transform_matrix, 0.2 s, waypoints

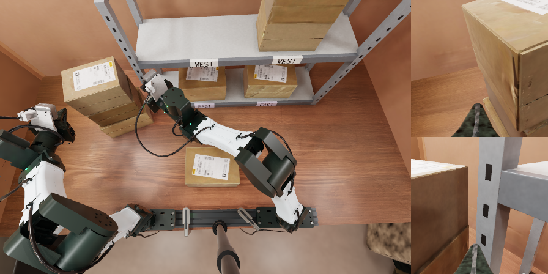R 434 223 248, 71 71 -2, 71 -70 3, 0. L 335 477 250, 96 0 -28, -7 -97 -21, 0. Camera 50 10 786, 33 3 -94, -2 -100 -4
right matrix: -0.010 0.709 0.705 0.434 0.039 -0.704 0.709 0.223 0.999 0.034 -0.021 0.248; gripper: 0.000
left matrix: 0.273 -0.065 0.960 0.335 -0.223 -0.975 -0.003 0.477 0.936 -0.213 -0.280 0.250; gripper: 0.000

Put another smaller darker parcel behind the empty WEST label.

right matrix: -0.011 0.710 0.704 0.433 0.035 -0.703 0.710 0.224 0.999 0.032 -0.017 0.249
left matrix: 0.268 -0.068 0.961 0.337 -0.223 -0.975 -0.007 0.477 0.937 -0.212 -0.277 0.251
